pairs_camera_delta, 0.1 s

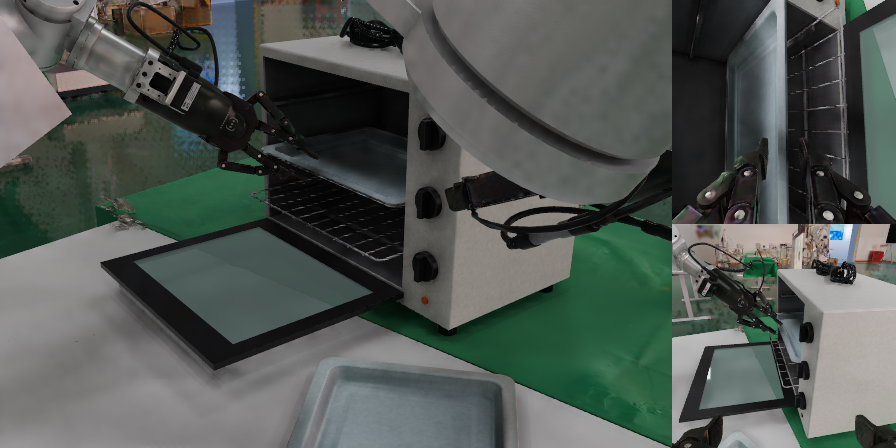R 149 -28 698, -41 14 90, 89 -18 43, 119. L -47 -83 1026, 83 44 35, -46 89 -1, 28. Camera 485, 0 -93 -38

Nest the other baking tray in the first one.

R: position x=+0 y=+0 z=+0 | L: position x=+23 y=+10 z=+6 rotation rx=-0.3 ry=+0.1 rz=-0.3 grip=+1
